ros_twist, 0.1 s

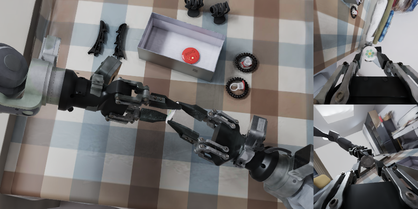R 377 -56 187, 36 91 20, 89 -26 -37, 43. L 380 -44 188, -3 -95 -31, 29 -31 91, 43. Camera 247 -39 745, 25 4 -97, 11 -99 -1

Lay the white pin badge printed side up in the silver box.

right_twist: {linear: {x: 0.000, y: 0.000, z: 0.000}, angular: {x: 0.00, y: 0.00, z: 0.00}}
right_gripper: {position: 0.060}
left_twist: {linear: {x: 0.000, y: 0.000, z: 0.000}, angular: {x: 0.00, y: 0.00, z: 0.00}}
left_gripper: {position: 0.033}
